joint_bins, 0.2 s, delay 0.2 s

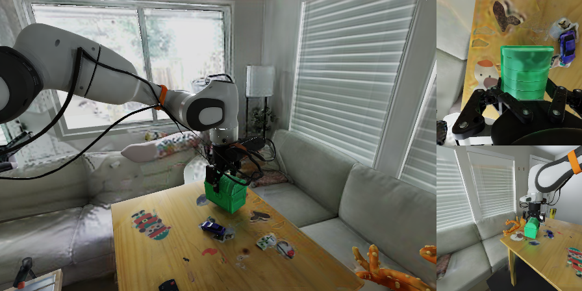R joints 8 18 -3 -98 3 117 -101, 647 58 79, 1 1 -100, -97 -26 -2, 81. Camera 315 -482 480, 46 81 -37, 86 -50 -2

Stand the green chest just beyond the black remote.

128 128 128 128 128 127 128 118
